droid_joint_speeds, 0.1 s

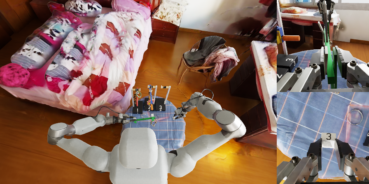R joints 80 43 -145 95 50 23 -55, 393 -304 244, -9 37 -93, 93 35 5, 22. L joints -20 -26 95 -103 -76 -33 41, 368 39 274, 10 -99 -11, -99 -11 10, 17. Camera -100 -13 1442, 53 2 -84, 2 -100 -1

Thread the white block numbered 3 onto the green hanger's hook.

[-0.08, -0.22, 0.18, -0.23, 0.45, 0.49, -0.38, 1.00, 0.00, 0.00, 0.00, 0.00, 0.00, 0.00, 0.00, 1.00]
